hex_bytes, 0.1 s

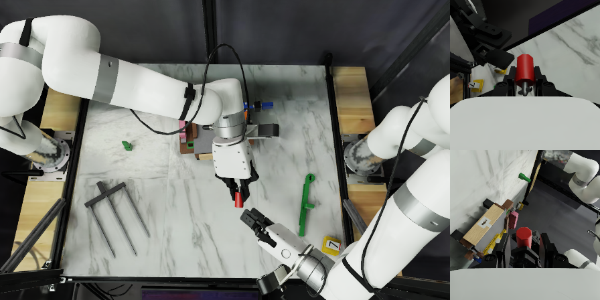R 64 788 98, -72 27 64, -49 -85 -20, 35. L 40 794 153, 19 65 -73, -87 47 19, 22. Camera 991, 0 94 33, 100 0 0

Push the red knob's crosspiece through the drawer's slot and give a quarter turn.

800800800800800800982800800800800800800FFF
